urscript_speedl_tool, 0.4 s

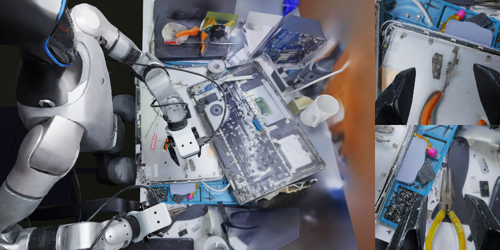R -57 654 -20, 59 77 23, 37 0 -93, 35. L 2 649 125, 23 75 -62, -94 0 -35, 53. Camera 712, 0 95 32, 100 0 0

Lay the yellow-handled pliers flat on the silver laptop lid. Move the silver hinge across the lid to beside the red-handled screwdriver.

speedl(in_tool([-0.023, 0.002, 0.032, 0.00, 0.00, -0.01]), a=5) # right
rq_move(147) # right
speedl(in_tool([-0.016, 0.003, 0.031, -0.02, 0.00, 0.05]), a=5) # left
rq_move(91) # left
